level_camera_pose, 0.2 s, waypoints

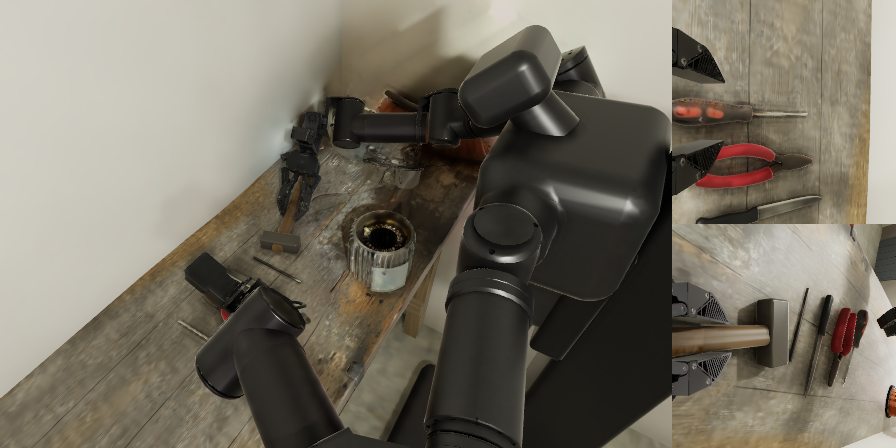R -126 801 803, -26 60 -76, -96 -9 26, 30. L -205 740 406, -42 87 26, 53 0 85, 59. Camera 816, -1 72 69, 100 1 0
R469700451474560424404491526030 L449685351458587526553500585059

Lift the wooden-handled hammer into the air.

R469698451474560425404491526000 L449685352458587526553500585060
